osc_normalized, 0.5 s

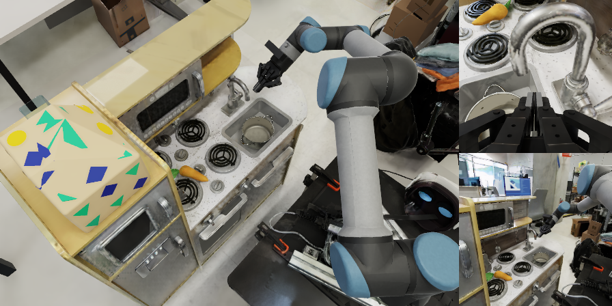R 736 -262 202, 14 77 -63, 96 -25 -10, 1. Camera 181 439 1226, 36 -36 -86, -71 -71 0

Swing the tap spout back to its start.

[-0.027, 0.145, 0.004, -0.005, -0.007, -0.144, 1.00]
